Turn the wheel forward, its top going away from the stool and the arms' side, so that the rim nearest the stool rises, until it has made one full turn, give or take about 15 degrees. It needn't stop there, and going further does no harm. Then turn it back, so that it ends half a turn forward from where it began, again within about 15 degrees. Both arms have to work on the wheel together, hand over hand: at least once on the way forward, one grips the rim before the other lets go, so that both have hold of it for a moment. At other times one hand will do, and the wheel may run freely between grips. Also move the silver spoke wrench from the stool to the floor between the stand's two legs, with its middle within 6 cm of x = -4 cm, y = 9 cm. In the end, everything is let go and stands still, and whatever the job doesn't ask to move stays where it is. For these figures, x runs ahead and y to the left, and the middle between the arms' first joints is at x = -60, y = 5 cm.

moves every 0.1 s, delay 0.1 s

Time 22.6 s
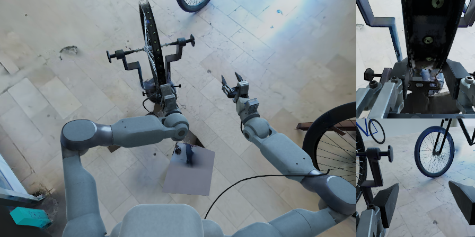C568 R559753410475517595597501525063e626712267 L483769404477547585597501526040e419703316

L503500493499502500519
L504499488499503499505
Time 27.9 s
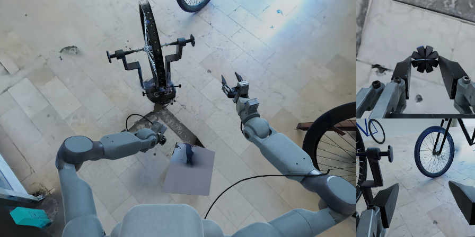C568 R559753410475517595597501525063e626712267 L481857368520593532586499450034e410726307

L505537513e528532495
L502530510e521527493
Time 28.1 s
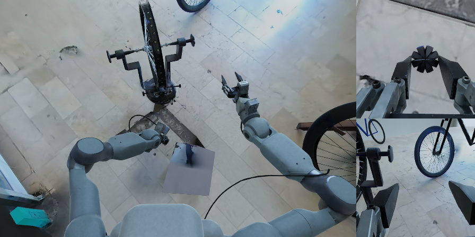C568 R559753410475517595597501525063e626712267 L484865370520593532586499450034e417732307

L501525505
L500516504
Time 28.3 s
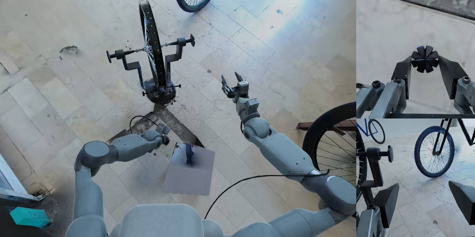C568 R559753410475517595597501525063e626712267 L485871371519593532587499450034e421737306

L498509503
L498505503
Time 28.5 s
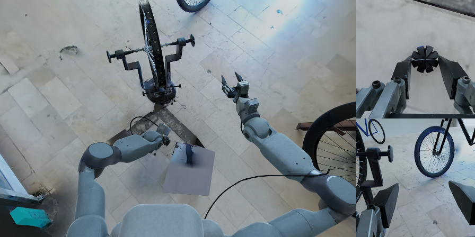C568 R559753410475517595597501525063e626712267 L485874372519593532587499450034e423740305

L499504501
hold
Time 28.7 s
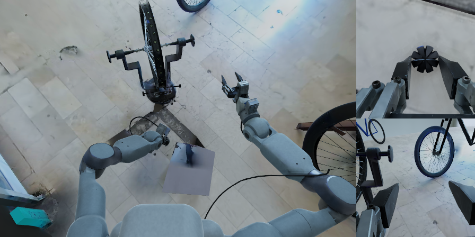C568 R559753410475517595597501525063e626712267 L484875372519593532587500451034e424740305

hold
hold
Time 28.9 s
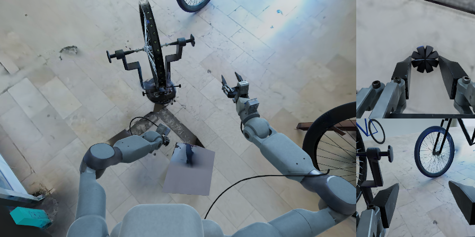C568 R559753410475517595597501525063e626712267 L484875372519593532587500451034e424740305

hold
L501499501500500500521
L501498501500500500521
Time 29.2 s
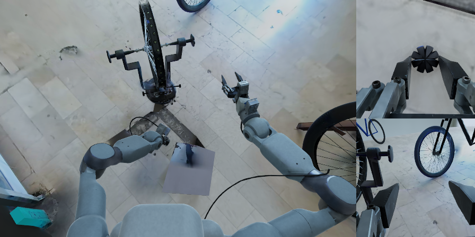C568 R559753410475517595597501525063e626712267 L484875372519593533587500451035e424740305

L500494500500500500516
L500490500500500500505
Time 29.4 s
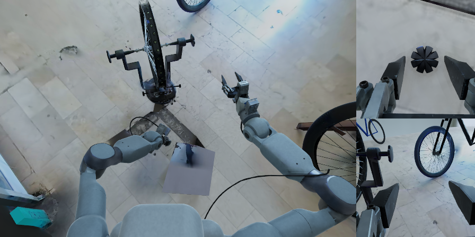C568 R559753410475517595597501525063e626712267 L485875372519593533587500451051e424740305

L495480498
L492471496
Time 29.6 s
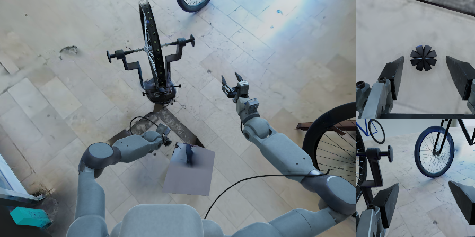C568 R559753410475517595597501525063e626712267 L484873372519593532587500451053e422738305

L488462491
L487456486e457476494
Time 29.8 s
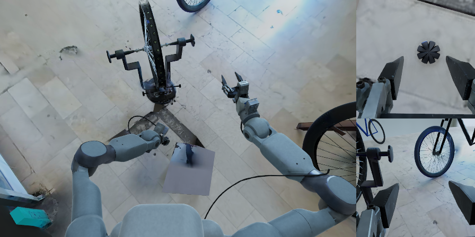C568 R559753410475517595597501525063e626712267 L481867371518593533587500451053e416734306

L488461485e462480492
L492467486
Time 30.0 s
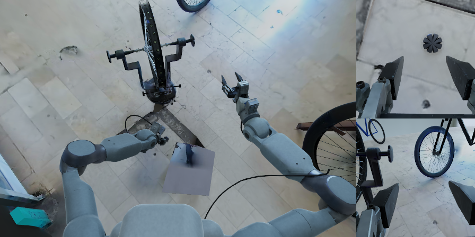C568 R559753410475517595597501525063e626712267 L477859368518593533587501451053e408730305

L496478490
L497485495
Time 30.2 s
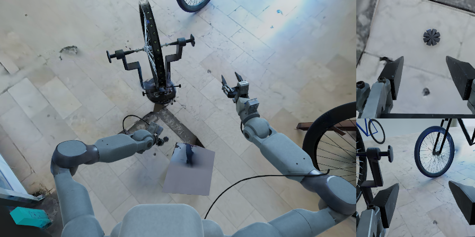C568 R559753410475517595597501525063e626712267 L475853366519593533587500451053e402726303

L499492498
L500496500
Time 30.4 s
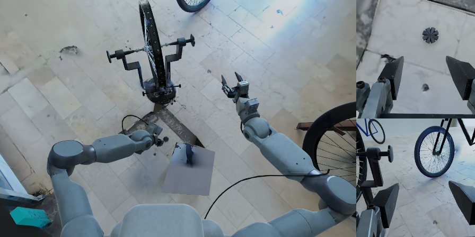C568 R559753410475517595597501525063e626712267 L475852365519593532587499451053e401725303

L500498501
L499498501
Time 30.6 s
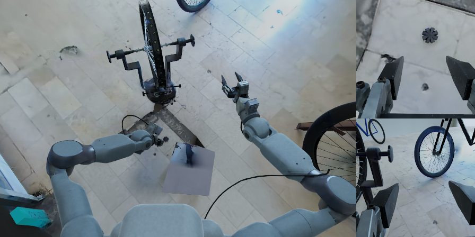C568 R559753410475517595597501525063e626712267 L475851365519593532587499450053e400725303

hold
hold
hold
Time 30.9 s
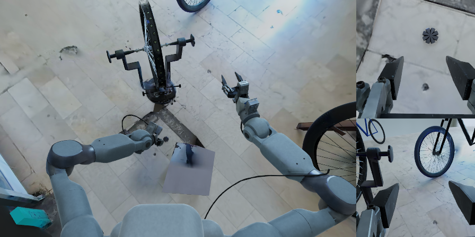C568 R559753410475517595597501525063e626712267 L475850365519593533587500450053e400725303

hold
hold
